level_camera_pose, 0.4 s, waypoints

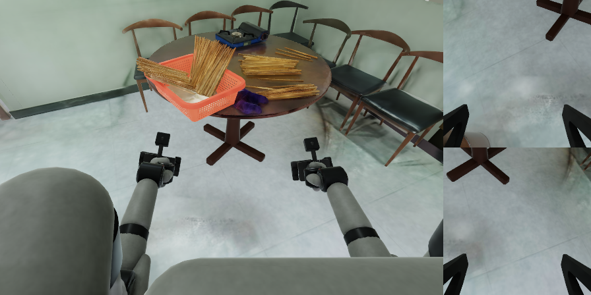R 326 631 524, 11 67 73, 98 -18 2, 89. L -213 617 532, -12 65 75, 98 21 -2, 89. Base. Camera 635, 1 71 70, 100 -1 0
R582658381511567573598482502089 L447654383488565575598521498089 B500500500

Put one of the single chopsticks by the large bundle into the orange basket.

R582651381 L447648383488565575598521498089
